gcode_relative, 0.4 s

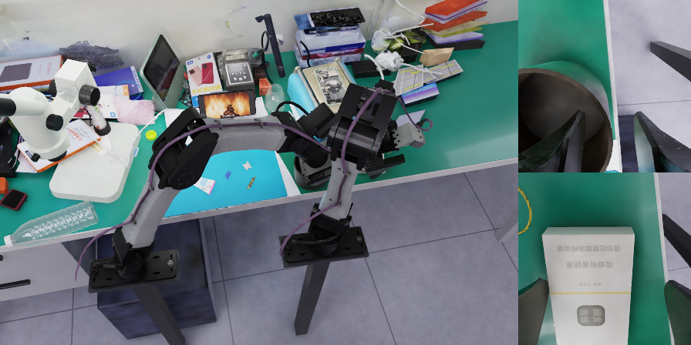R 219 -416 27, -9 -41 -91, -99 15 3, 83. L 166 -254 68, 2 -56 -83, -100 3 -4, 35. Camera -451 -8 1037, 56 -8 -83, -14 -99 0

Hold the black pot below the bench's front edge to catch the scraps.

T1 G91 G1 X0.4 Y0.2 Z0.1 A0.2 B0.0 C-0.1 S63.6
T2 G91 G1 X-0.5 Y0.0 Z-0.4 A0.2 B-0.1 C0.0 S21.4
